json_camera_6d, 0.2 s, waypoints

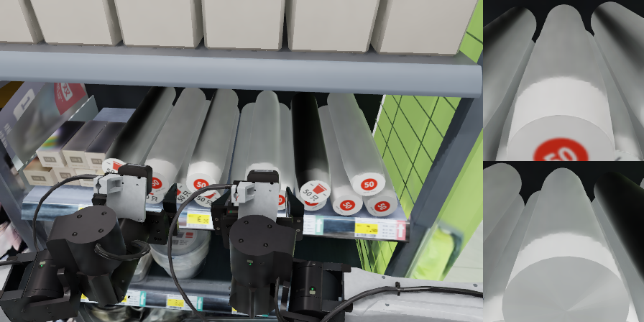R 30 55 548, 8 -60 79, 99 0 -10, 89. L -156 47 559, 8 -60 80, 100 9 -4, 79. Camera 469, 0 -79 -61
{"right": {"position": [0.030, 0.055, 0.548], "rotation": [-0.061, -0.798, -0.600, 0.995, 0.002, -0.104], "gripper": 0.089}, "left": {"position": [-0.156, 0.047, 0.559], "rotation": [0.047, -0.797, -0.602, 0.995, 0.089, -0.040], "gripper": 0.079}}

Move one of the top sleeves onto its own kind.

{"right": {"position": [0.028, 0.041, 0.566], "rotation": [-0.085, -0.799, -0.595, 0.994, -0.028, -0.104], "gripper": 0.090}, "left": {"position": [-0.147, 0.033, 0.574], "rotation": [0.075, -0.790, -0.608, 0.989, 0.137, -0.056], "gripper": 0.080}}
